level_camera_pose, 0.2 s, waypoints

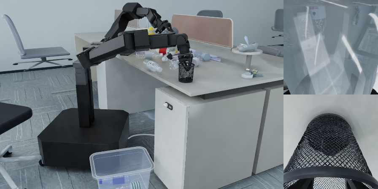R 265 367 1442, 25 96 -9, 34 0 94, 40. L 192 227 1825, 64 64 -44, 50 -77 -39, 54. Camera 1189, 0 34 94, 100 0 0
R566592610525596491534500594040 L548557706564564456550423461054

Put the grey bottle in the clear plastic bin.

R565583611529595490534500594040 L548557706564564456550423461044
